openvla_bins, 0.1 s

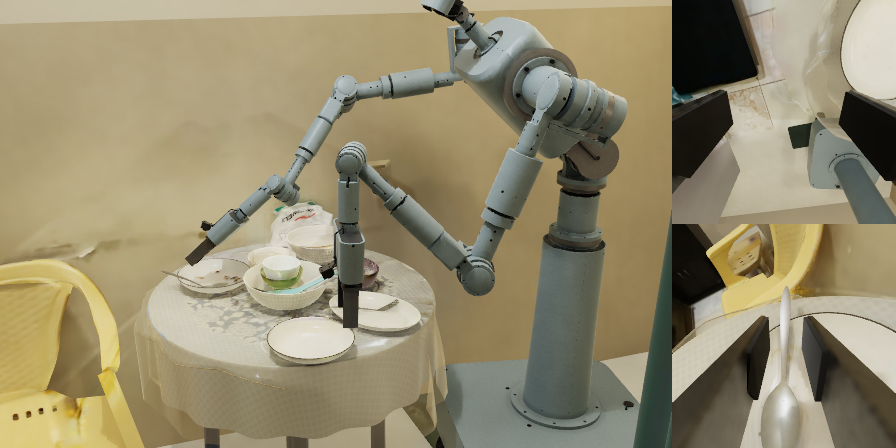R -389 95 2055, -73 67 13, 8 -11 99, 26. L 24 176 1516, 0 95 32, -10 -32 94, 88. Camera 882, 0 -94 -34

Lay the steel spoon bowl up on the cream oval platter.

127 131 128 128 128 128 73 128 128 128 128 128 128 254
